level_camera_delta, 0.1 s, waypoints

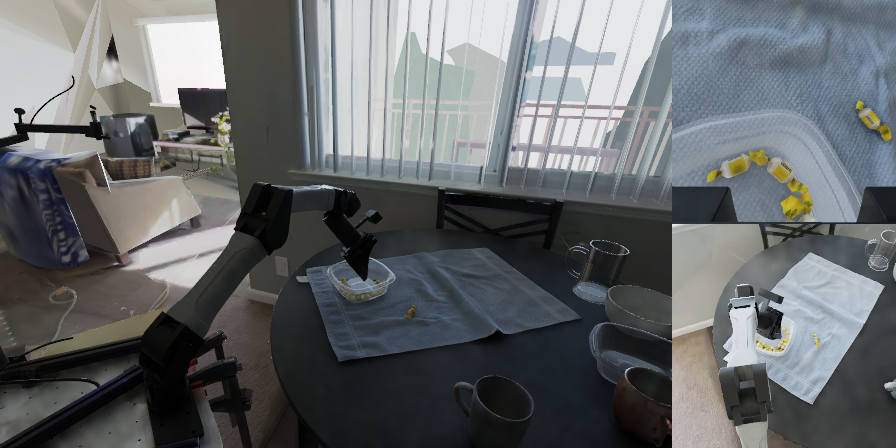R 75 524 834, 64 74 -18, 11 -32 -94, 22. Camera 587, 0 40 92, 100 0 0

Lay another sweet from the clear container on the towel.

R502521499497500503499
